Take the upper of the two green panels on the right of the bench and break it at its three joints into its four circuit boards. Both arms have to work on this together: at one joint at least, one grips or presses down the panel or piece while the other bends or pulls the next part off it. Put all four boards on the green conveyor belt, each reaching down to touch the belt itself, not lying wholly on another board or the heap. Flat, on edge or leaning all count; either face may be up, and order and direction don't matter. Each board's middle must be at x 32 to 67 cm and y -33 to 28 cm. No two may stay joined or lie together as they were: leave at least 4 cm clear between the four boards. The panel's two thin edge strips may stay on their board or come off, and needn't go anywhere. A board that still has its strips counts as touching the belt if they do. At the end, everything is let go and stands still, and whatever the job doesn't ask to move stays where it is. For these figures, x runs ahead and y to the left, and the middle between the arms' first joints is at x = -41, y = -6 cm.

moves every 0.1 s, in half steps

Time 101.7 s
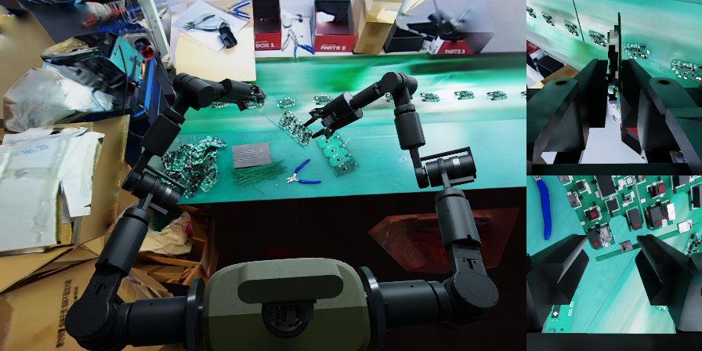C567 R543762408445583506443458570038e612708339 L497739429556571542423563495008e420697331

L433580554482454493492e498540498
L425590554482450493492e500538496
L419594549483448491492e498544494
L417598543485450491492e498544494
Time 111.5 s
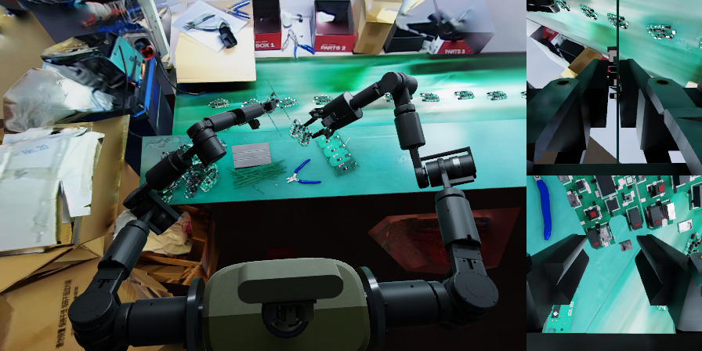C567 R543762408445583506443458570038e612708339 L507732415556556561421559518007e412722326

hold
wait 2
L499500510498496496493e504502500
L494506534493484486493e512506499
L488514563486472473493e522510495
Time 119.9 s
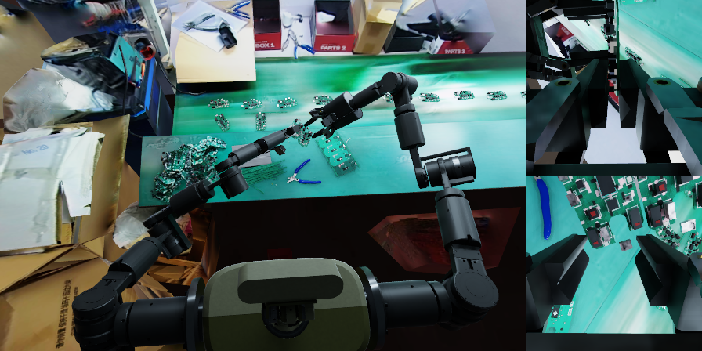C567 R543763409445583506443458570038e612708339 L529751403562549561435575506007e421740316

L506492500512508531494
L506494498512508531494e533468516
L504494498510508531494e537472510
L496490502505504516494
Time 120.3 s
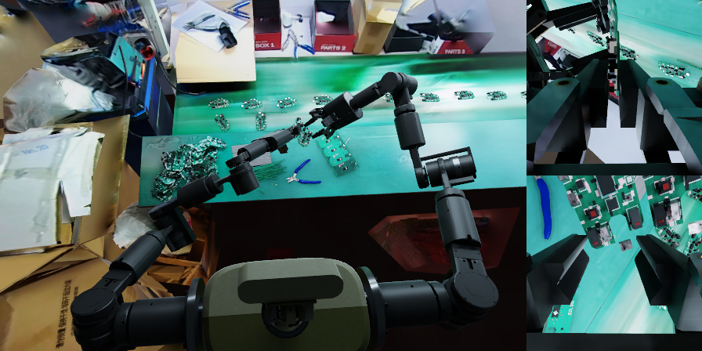C567 R543763408445583506443458570038e612708339 L529749403554556563420558516007e426733320

L490486505
L483482509
L479478511
L488486507
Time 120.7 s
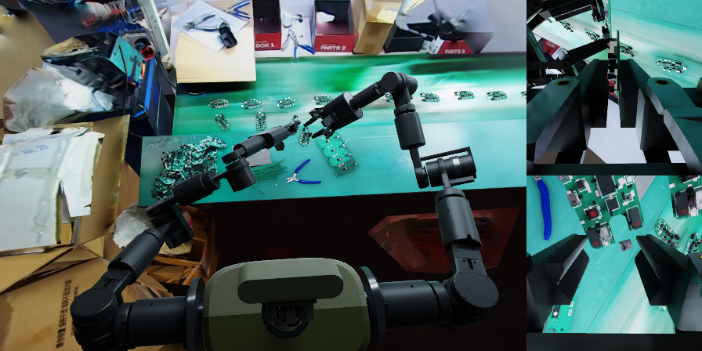C567 R543762408445583506443458570038e612708339 L526747404554557562420558516007e425731321

L498496502e504506496
Le506508494
hold
hold
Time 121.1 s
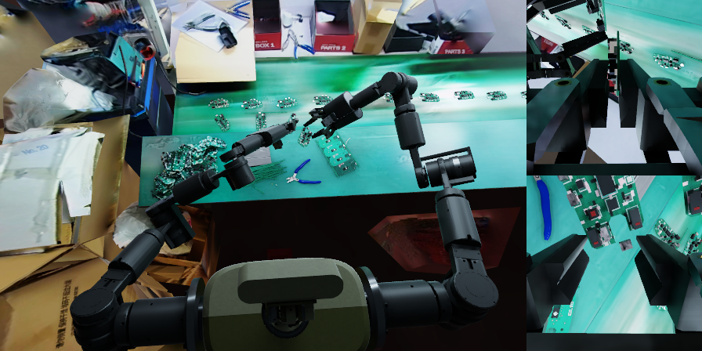C567 R543762408445583506443458570038e612708339 L525746405553557563420557516007e425731321

hold
L489508509498496500494e498500500
L455528541490486499494e490494505
L411548579482474499493e479484511
L370564602476464499494e471476514
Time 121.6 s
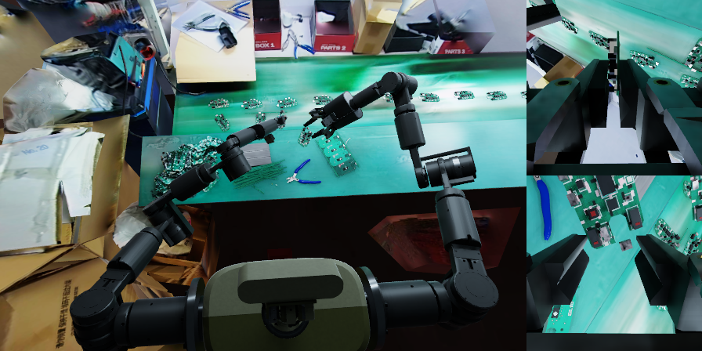C567 R543762408445583506443458570038e612708339 L512755416545563563419559499007e422729323

L333574612470454494494e465468516
L305578608467444490494e461464518
L290572594467442486494e459462516
L287568571469440480494e457462513
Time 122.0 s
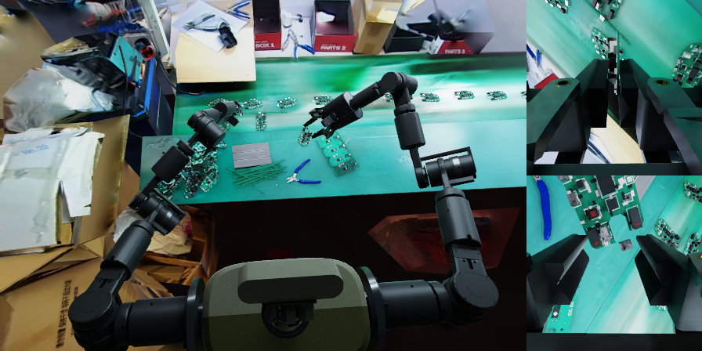C567 R543762408445583506443458570038e612708339 L470772438525576560435559452007e414721326

L301560548471440476494e457462511
L324550527473446476494e465462510
L357540509479454479494e472468506
L396528502485466483494e478478503
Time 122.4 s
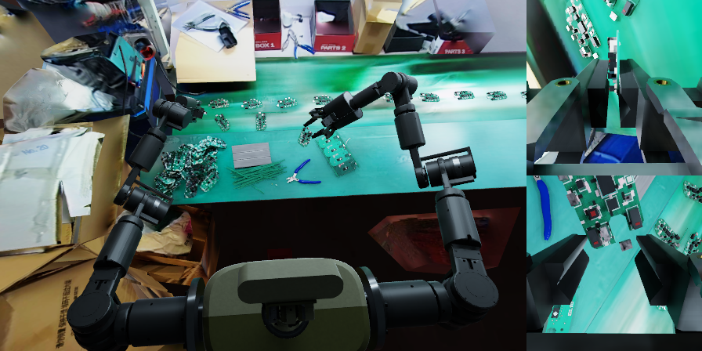C567 R543762408445583506443458570038e612708339 L434782443516583553469555423007e407715328

L442516499491482489494e488484503
L480506499496494496494e494496500
hold
hold
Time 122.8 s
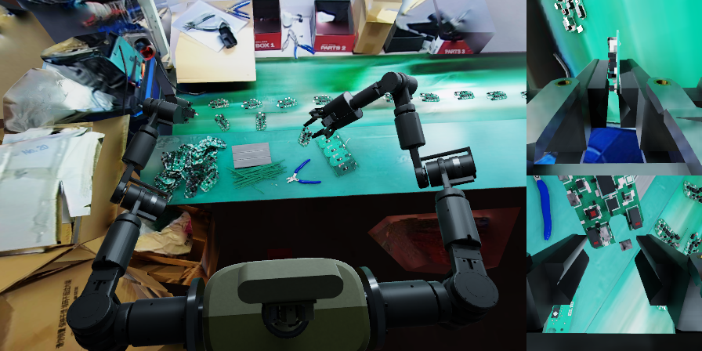C567 R543762408445583506443458570038e612708339 L428784443515584552476554419007e405712328

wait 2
R505512510502506498500e504510498
R520544537505520490500e504522494
R538578572509538483500e500532492
R554596595515548477500e501542490
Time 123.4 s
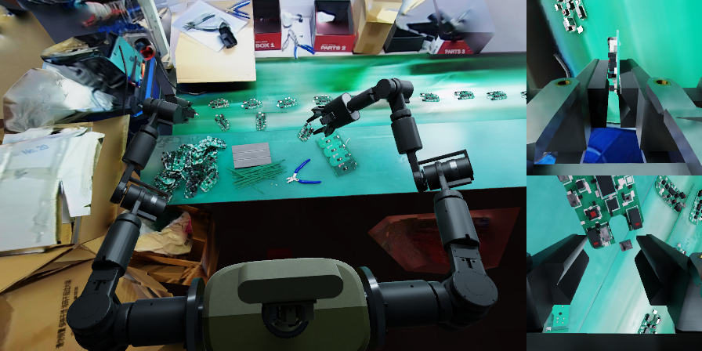C567 R549773420455587521456458579038e613713338 L428784443515584552476554419007e405712328

R564594606523550477500e499548486
R562578606531548482500e501552482
R554560595533542488500e503552482
R537536578532530494500e501542484
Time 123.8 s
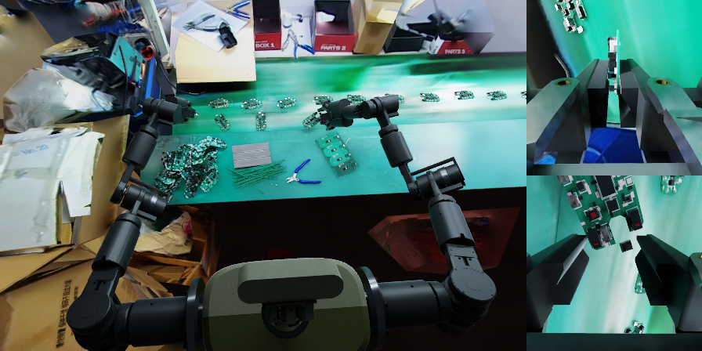C567 R561788442478582553479443580038e613723335 L428784443515584552476554419007e405712328

R523520557526520496500e501534486
R510510531516510497500e498520492
R503504510506504498500e500508496
hold
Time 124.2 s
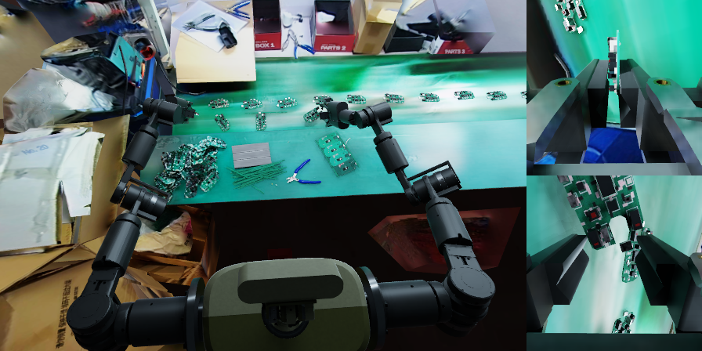C567 R563789448483577562483436575038e612727333 L428784443515584552476554419007e405712328

hold
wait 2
R500510500 L500510500
R500522500 L500518500
R500520500 L502516500
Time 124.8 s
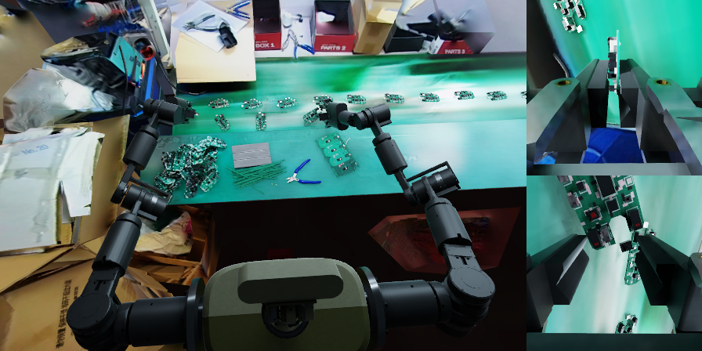C567 R563792448483576562484436575038e612727333 L428785443515584552476554420007e406712328

R500514500 L500512500
R500506500500500500517 L500506500500500500540e498510498
R500502500500500500517 L500500500500500500540
R500500500500498500513 L500500500502500500540e496508498
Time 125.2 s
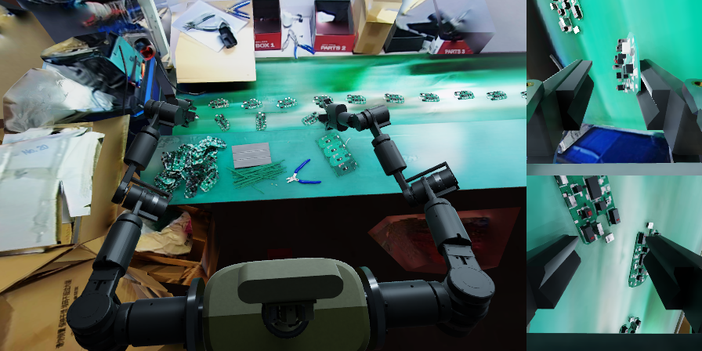C567 R562793448483576562483436575052e612728333 L429786444516584552476555420039e406713328

L500500500500500500540
L500500500500500500531
L500500500500498500520
L498502498500500500507
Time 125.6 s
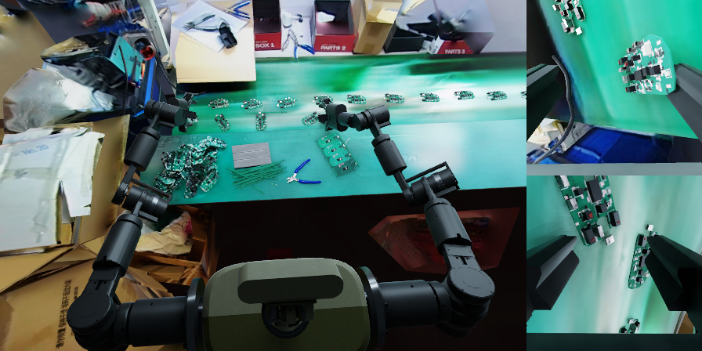C567 R562793448483576562482436574053e612728333 L429786444516584553476555420076e406713328

hold
hold
hold
R498496498 L499498490
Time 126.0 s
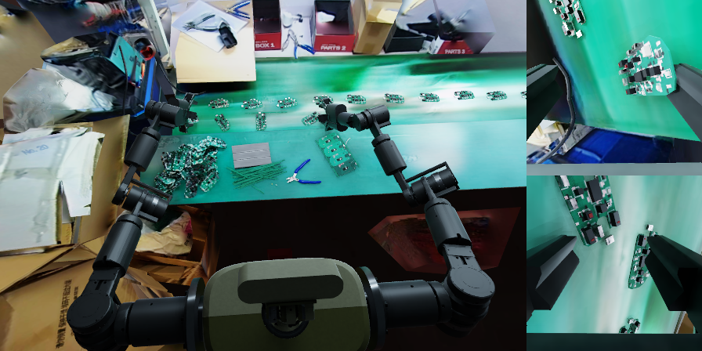C567 R562793448483577562483436575053e612728333 L429786443517583553476555420076e405715327

R500492498 L495496478
R502488496 L492498473
R502482496 L492498473
R506474492 L494484472
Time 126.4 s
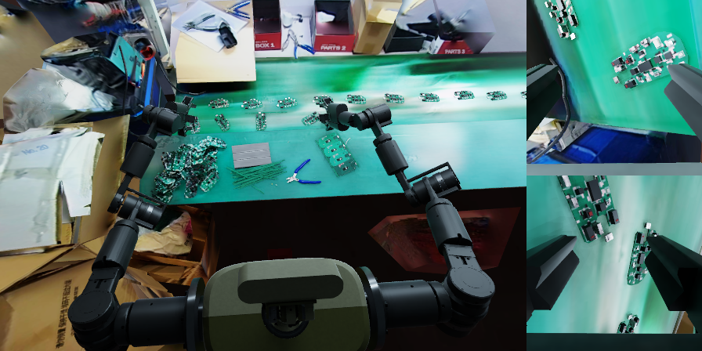C567 R563790447483577562483436575053e614728332 L428784438517583553476555420076e399723324

R509466489 L496472474
R519450477500502500524 L496456464
R528436468500500500524 L499436456
R534432466500500500518 L501432454
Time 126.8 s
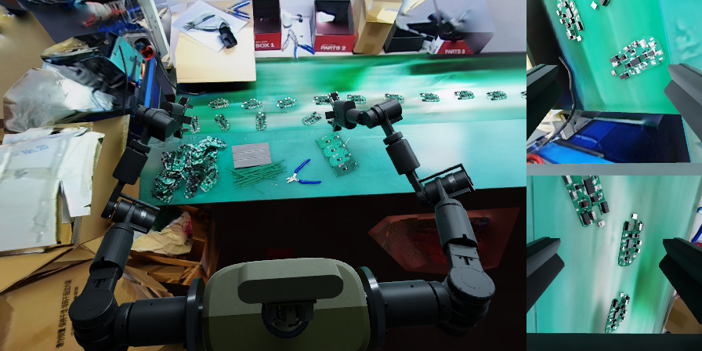C567 R567778442483577562484436575074e622726332 L428773430516583553476555420076e394726322

R534432466500500500505 L501434454
R526450475 L502450466
R517470485 L501468478
R508484492 L501484488
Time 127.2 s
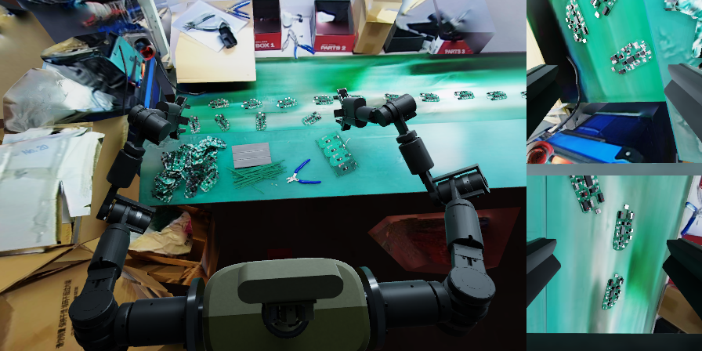C567 R571769437483577562483436575076e629724331 L428764423516583553475555420076e391726321

R502496498 L500496498
hold
hold
hold
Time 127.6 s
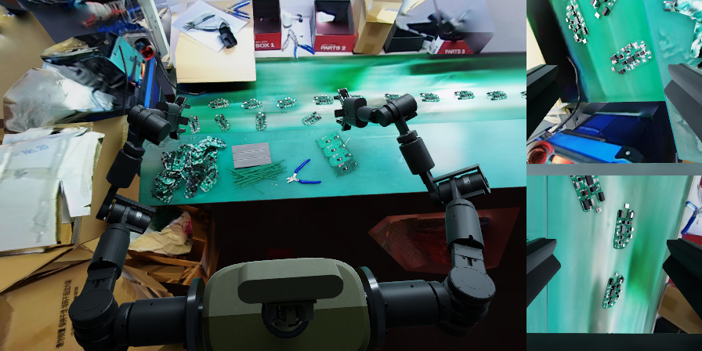C567 R572769437483577562483436575076e629724331 L428764423516584553475555420076e391726321

hold
hold
hold
hold
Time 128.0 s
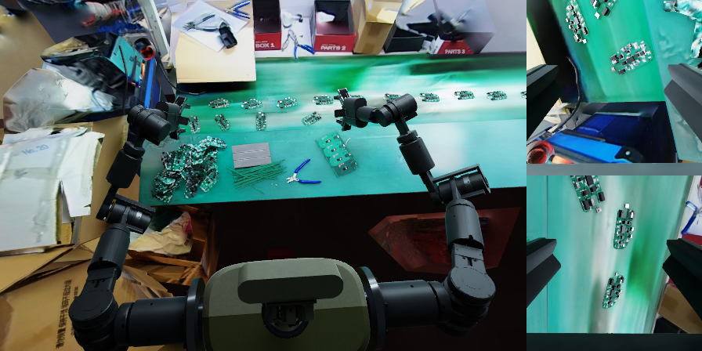C567 R572769437483577562483436575076e629724331 L428764423516584553475555420076e391726321

hold
hold
hold
hold
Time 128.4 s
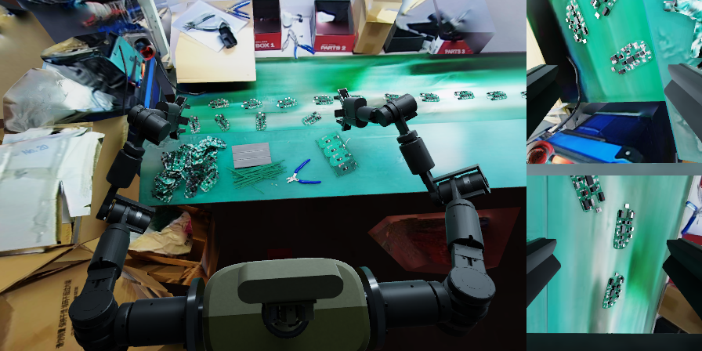C567 R572769437483577562483436575076e629724331 L428764423516584553475555420076e391726321

hold
hold
hold
hold
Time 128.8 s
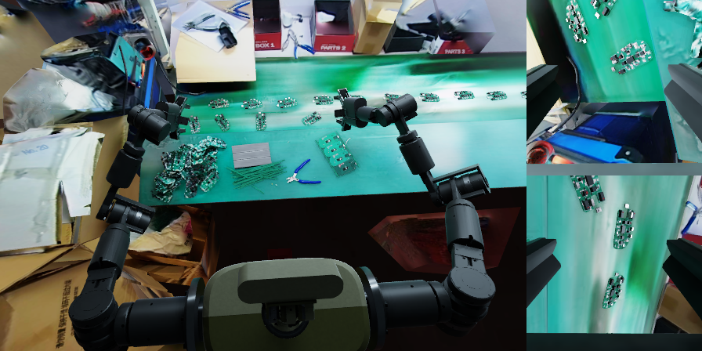C567 R572769437483577562483436575076e629724331 L428764423516584553475555420076e391726321

done
